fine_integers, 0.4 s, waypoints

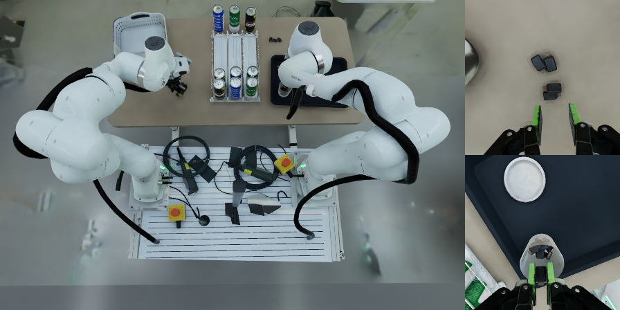R 360 -251 96, 0 0 -100, -47 -88 0, 14. L 346 262 50, 0 0 -100, -53 -85 0, 40. Camera -242 6 1151, 24 0 -97, -1 -100 0
35978,-25073,9598,30463,-7663,-77,1369,34615,26217,4954,30189,-8692,-62,3954

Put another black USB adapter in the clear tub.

36080,-25009,7203,30470,-7680,-27,2656,34585,26261,2184,30089,-9063,-78,3884
